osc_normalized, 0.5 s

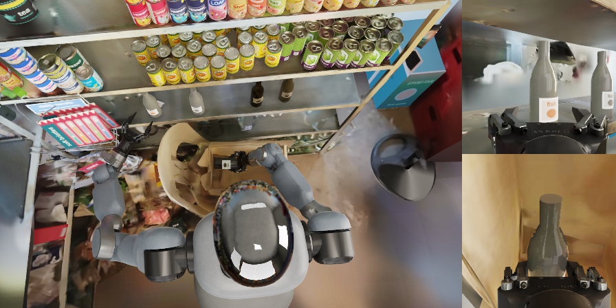R 399 20 -441, 17 57 -81, -99 8 -15, 57. L 586 379 -234, 82 -57 7, -58 -82 0, 87. Camera -9 31 951, 31 -1 -95, -9 -100 -2

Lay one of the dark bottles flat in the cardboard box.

[0.045, 0.086, -0.325, -0.009, 0.001, -0.003, 0.70, 0.000, 0.000, 0.000, 0.000, 0.000, 0.000, -0.66]
